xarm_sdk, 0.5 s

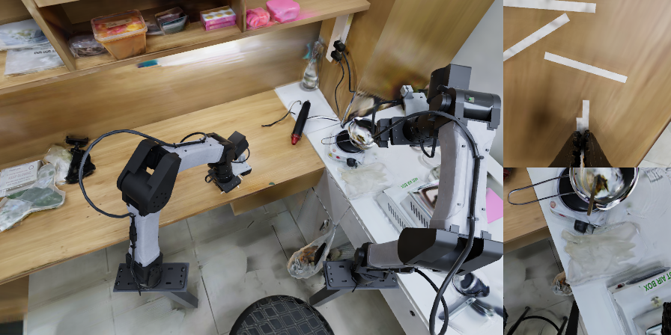R 276 -361 308, 45 -1 -89, -1 -100 1, 94. L 291 101 13, 0 0 -100, -77 -64 0, 5. Camera -162 17 857, 54 -1 -84, -1 -100 0
right.set_servo_cartesian([275.6, -361.2, 307.8, 179.4, -26.9, -0.1])
right.set_gripper_position(850)
left.set_servo_cartesian([291.3, 100.8, 13.1, -179.8, 0.1, -50.1])
left.set_gripper_position(47)

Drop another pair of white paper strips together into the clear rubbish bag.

right.set_servo_cartesian([275.5, -361.1, 307.9, 179.4, -26.9, -0.1])
left.set_servo_cartesian([277.8, 61.2, 60.9, -179.5, -9.1, -52.4])
left.set_gripper_position(25)
